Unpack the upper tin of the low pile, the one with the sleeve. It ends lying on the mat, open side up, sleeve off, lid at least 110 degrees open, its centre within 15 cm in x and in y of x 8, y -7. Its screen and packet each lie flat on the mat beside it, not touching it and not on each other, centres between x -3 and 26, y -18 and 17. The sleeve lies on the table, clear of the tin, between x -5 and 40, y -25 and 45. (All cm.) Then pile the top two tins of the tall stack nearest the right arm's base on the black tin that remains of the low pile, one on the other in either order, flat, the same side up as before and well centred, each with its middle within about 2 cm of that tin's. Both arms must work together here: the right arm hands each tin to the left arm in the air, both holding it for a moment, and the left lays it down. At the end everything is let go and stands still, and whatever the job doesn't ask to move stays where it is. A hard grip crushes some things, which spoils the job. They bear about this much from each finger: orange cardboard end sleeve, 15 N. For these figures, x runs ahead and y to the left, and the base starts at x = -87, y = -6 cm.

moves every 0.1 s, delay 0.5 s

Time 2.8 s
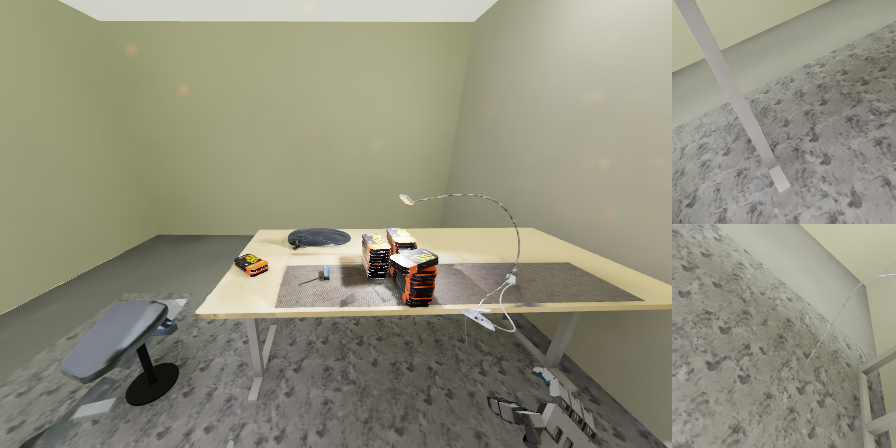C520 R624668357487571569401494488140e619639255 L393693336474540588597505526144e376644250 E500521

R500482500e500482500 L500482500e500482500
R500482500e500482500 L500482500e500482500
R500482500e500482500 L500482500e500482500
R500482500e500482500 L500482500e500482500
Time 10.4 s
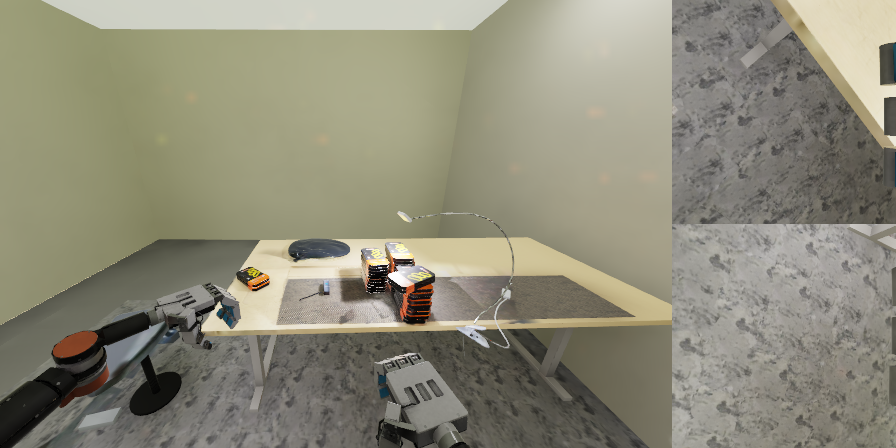C520 R532644333500600500468500405074e613636268 L408637384501600502516498599067e348615283 E497528

hold
B504502498
B509504498
B513506497
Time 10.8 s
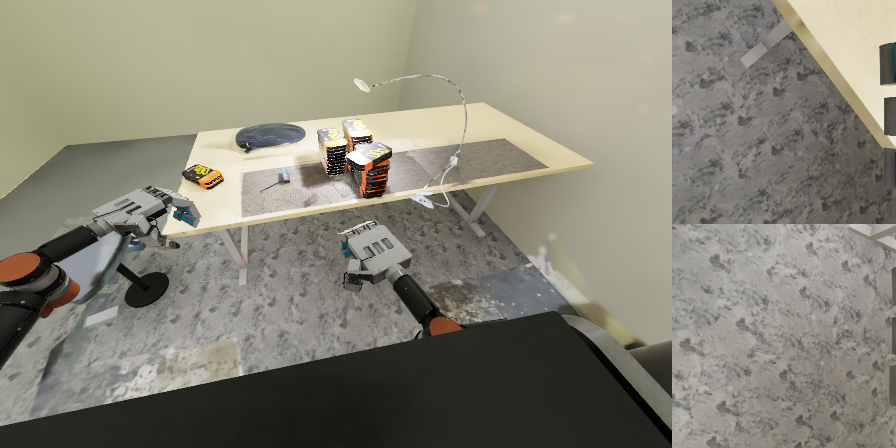C548 R511639332500600500485500401074e602632283 L380633361501600502498498600067e339611250 E489548

B517508497
B518509497
B519510497
B519510497
B519510496
B519510496
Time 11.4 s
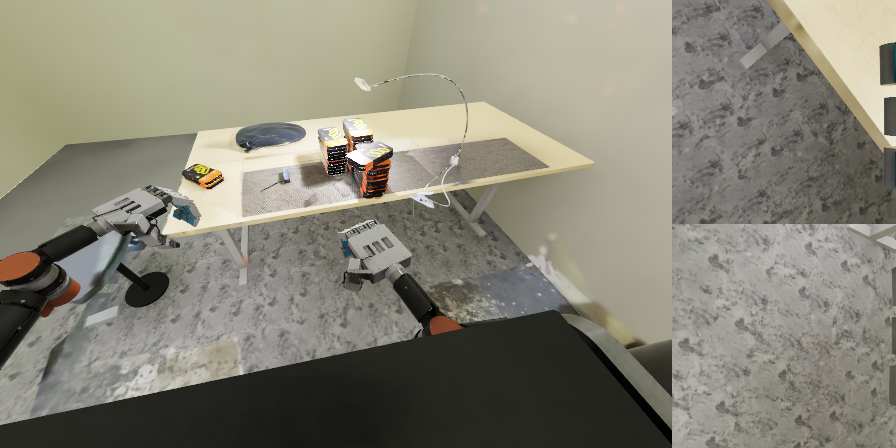C548 R512639332500600500486500401074e603631284 L380633359501600502497498600067e341611248 E489549

B519510496
B519510496
B518510497
B518510497
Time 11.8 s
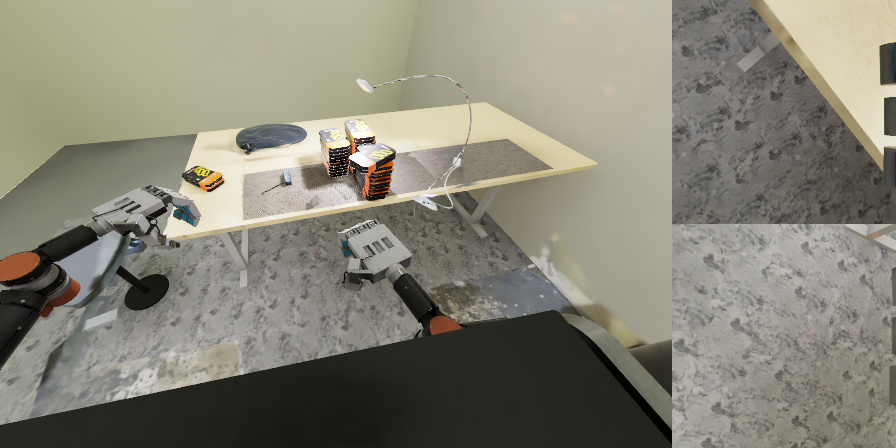C548 R510638333500600500486500401074e602630285 L379631361501600502497498600067e339609250 E489549

B518510496
B519509496
B519509496
B519509496
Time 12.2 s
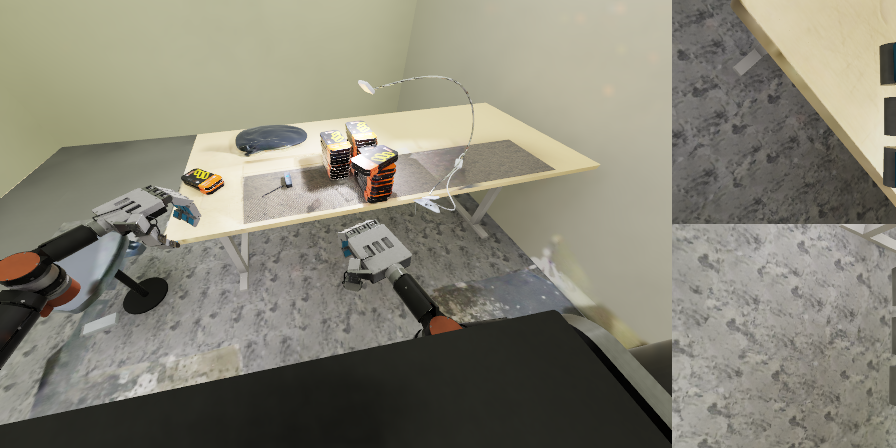C548 R511644334500600500487500401074e602636287 L379638361501600502497498600067e340616250 E489549

B519510497
B519510497
B519510496
B519510496
